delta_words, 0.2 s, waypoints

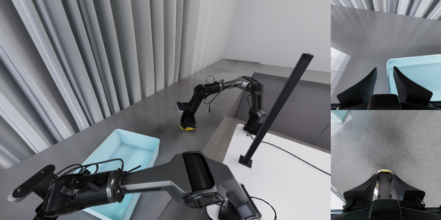R 110 480 573, -34 94 -4, -16 -2 99, 42. L -321 434 165, -61 76 24, 37 0 93, 40. Camera 533, 0 55 83, 100 0 0

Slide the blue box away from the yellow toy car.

R left 8 down 9 near 2 tipleft 1 close 5 L right 10 up 16 near 2 cw 1 tipright 1 open 1
